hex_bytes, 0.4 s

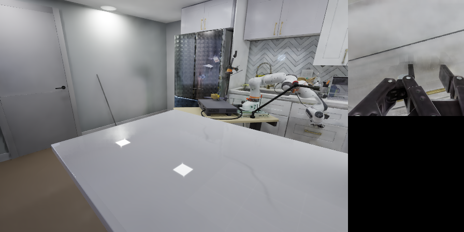R 1637 696 1765, 56 59 58, 59 21 -78, 40. Camera 404, 0 31 95, 100 0 0

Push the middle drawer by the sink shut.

78F8244CF8077F98018B1
